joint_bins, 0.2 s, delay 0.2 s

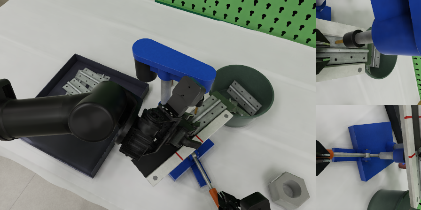R joints 13 -43 14 -113 -19 29 28, 410 -189 74, 51 60 -62, 76 -65 1, 0. L joints -50 25 -66 -99 91 40 57, 523 -39 185, 66 -28 -69, -39 -92 1, 17. Camera 216 -96 772, 46 23 -86, 45 -89 0

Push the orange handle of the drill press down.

128 128 128 128 128 127 128 0 128 128 128 128 128 128 128 45
